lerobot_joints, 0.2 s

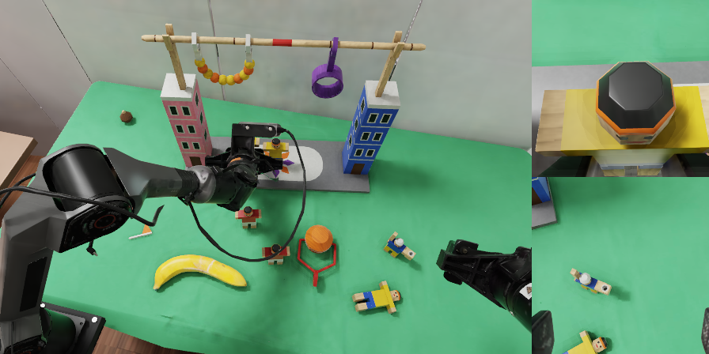R joints -5 43 -43 0 55 0, 215 -329 255, 62 -5 -78, -10 -100 -2, 81. L joints -43 127 -73 -96 -37 58, 448 73 52, 75 12 -65, 16 -99 0, 30. Camera 10 -66 724, 49 11 -86, 21 -98 0
{"right_j1.pos": -5.1, "right_j2.pos": 43.0, "right_j3.pos": -43.0, "right_j4.pos": -0.3, "right_j5.pos": 54.6, "right_j6.pos": 0.4, "right_grip.pos": 81, "left_j1.pos": -42.8, "left_j2.pos": 127.1, "left_j3.pos": -73.1, "left_j4.pos": -96.0, "left_j5.pos": -37.4, "left_j6.pos": 57.5, "left_grip.pos": 30}

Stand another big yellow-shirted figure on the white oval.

{"right_j1.pos": -5.1, "right_j2.pos": 43.0, "right_j3.pos": -43.0, "right_j4.pos": -0.3, "right_j5.pos": 54.6, "right_j6.pos": 0.4, "right_grip.pos": 82, "left_j1.pos": -43.0, "left_j2.pos": 127.4, "left_j3.pos": -73.4, "left_j4.pos": -95.0, "left_j5.pos": -38.1, "left_j6.pos": 56.3, "left_grip.pos": 0}
